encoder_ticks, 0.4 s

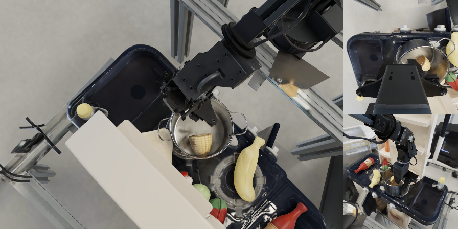R joints -10 -5 42 1 54 173, 220 -45 80, -2 0 -100, 7 100 0, 23. Camera 321 13 751, -11 -10 -99, -66 75 0
1935,1993,2525,2060,2664,4013,23

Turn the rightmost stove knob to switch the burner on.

1937,1774,2595,2054,2770,4017,23
